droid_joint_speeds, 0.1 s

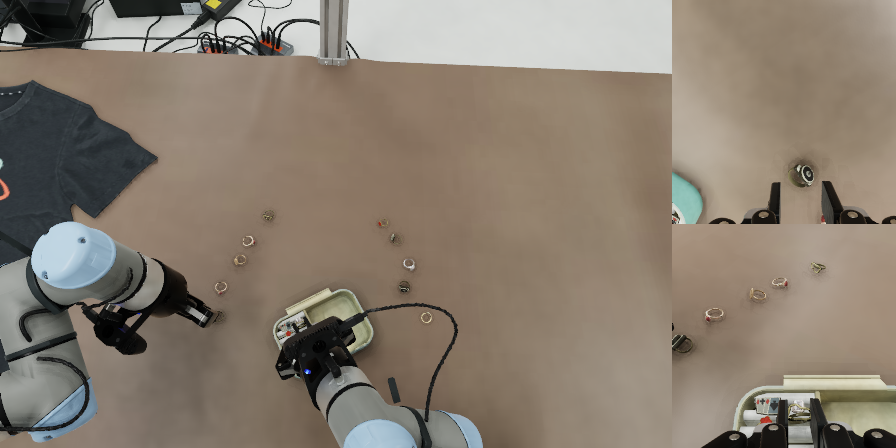R joints 9 -57 88 -46 58 47, 360 12 58, 62 35 -71, 49 -87 0, 18. L joints -32 -110 -96 -122 -115 137, 384 185 46, -1 -29 -96, 52 82 -25, 31. Camera 211 -28 844, 40 -1 -92, 3 -100 3

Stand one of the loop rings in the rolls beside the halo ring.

[0.00, 0.01, -0.03, 0.02, 0.00, 0.00, 1.00, 0.00, 0.00, 0.00, 0.00, 0.00, 0.00, 0.65]
